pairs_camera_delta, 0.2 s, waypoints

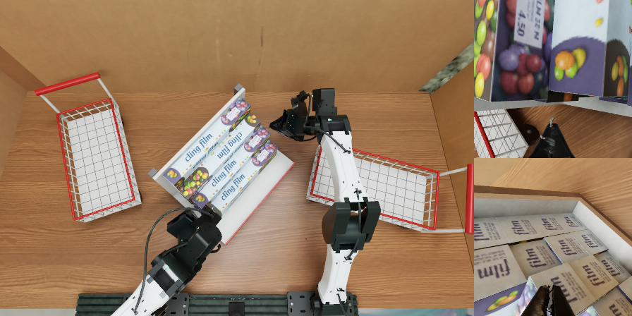R 117 -103 903, -72 -8 69, 64 32 70, 0. L -141 154 815, -16 -51 84, 59 63 50, 0. Camera 988, 0 -32 -95

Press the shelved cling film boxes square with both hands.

R: position x=-5 y=-1 z=+12 rotation rx=+1.2 ry=-8.7 rz=-9.3 | L: position x=+10 y=+9 z=+21 rotation rx=-2.4 ry=+1.5 rz=+2.8
